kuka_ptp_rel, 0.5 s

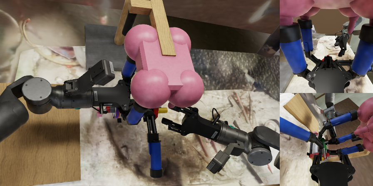R joints 34 77 -69 -119 -13 -22 -11, 358 -76 170, 43 90 -11, 38 -7 92, 51. L joints -66 51 94 -91 -72 -20 -45, 406 0 181, 5 -100 -5, -100 -5 0, 8. Camera 154 193 707, 43 -30 -85, -11 -95 28

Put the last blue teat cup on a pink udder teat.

R: PTP_REL {A1 -1.39, A2 -2.28, A3 -0.69, A4 8.01, A5 -36.73, A6 -7.75, A7 -21.20}
R: GRIP(52.1)
L: GRIP(0.0)
